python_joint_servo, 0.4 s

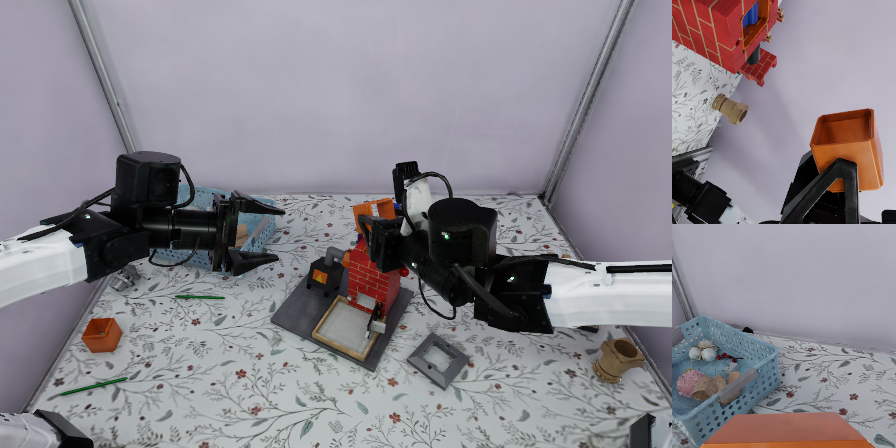R joints 61 87 57 19 30 14, 296 -39 288, 86 49 -15, 48 -87 -14, 48. L joints -29 72 54 -8 40 -97, 268 123 280, 29 -90 -33, 47 -17 87, 72. Camera -184 17 678, 77 1 -64, 1 -100 -1
right.servo_j([1.057, 1.511, 0.991, 0.333, 0.527, 0.241])
right.gripper.move(0.048)
left.servo_j([-0.514, 1.258, 0.944, -0.133, 0.702, -1.700])
left.gripper.move(0.072)

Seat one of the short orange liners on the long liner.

right.servo_j([1.172, 1.731, 0.974, 0.854, 0.650, 0.322])
right.gripper.move(0.035)
left.servo_j([-0.523, 1.244, 0.923, -0.143, 0.720, -1.716])
left.gripper.move(0.073)
